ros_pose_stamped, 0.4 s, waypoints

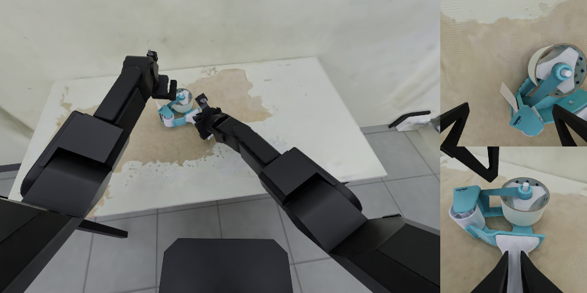R 651 114 50, 63 63 -45, 70 -71 -1, 13. L 692 245 108, 32 7 -94, 1 -100 -7, 98. Base. Camera 218 26 604, 50 1 -87, 1 -100 0
right_pose: {position: {x: 0.6510, y: 0.1137, z: 0.0505}, orientation: {x: -0.790, y: -0.321, z: -0.481, w: 0.203}}
right_gripper: {position: 0.0134}
left_pose: {position: {x: 0.6921, y: 0.2446, z: 0.1084}, orientation: {x: -0.986, y: -0.002, z: -0.164, w: 0.034}}
left_gripper: {position: 0.0985}
base: {forward: 0.0000, left: 0.0000, turn_left: 0.000}

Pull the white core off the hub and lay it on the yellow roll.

right_pose: {position: {x: 0.6403, y: 0.1017, z: 0.0253}, orientation: {x: -0.804, y: -0.324, z: -0.459, w: 0.194}}
right_gripper: {position: 0.0137}
left_pose: {position: {x: 0.7272, y: 0.1671, z: 0.1093}, orientation: {x: -0.986, y: 0.061, z: -0.152, w: 0.028}}
left_gripper: {position: 0.0999}
